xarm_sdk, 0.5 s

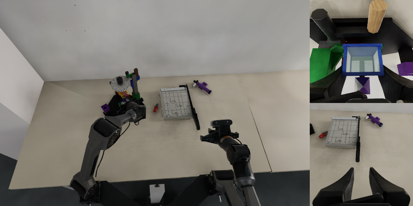R 198 -290 189, 70 4 -72, 4 -100 -1, 26. L 463 137 40, 64 40 -65, -53 85 0, 56. Camera -130 5 992, 53 -3 -85, -6 -100 0
right.set_servo_cartesian([198.4, -289.9, 189.0, -178.9, -44.3, 1.4])
right.set_gripper_position(226)
left.set_servo_cartesian([462.6, 137.4, 40.0, 179.7, 49.3, -148.6])
left.set_gripper_position(475)

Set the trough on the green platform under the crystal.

right.set_servo_cartesian([198.4, -290.0, 188.9, -178.9, -44.3, 1.4])
right.set_gripper_position(225)
left.set_servo_cartesian([477.0, 147.3, 41.0, 180.4, 49.5, -147.5])
left.set_gripper_position(126)
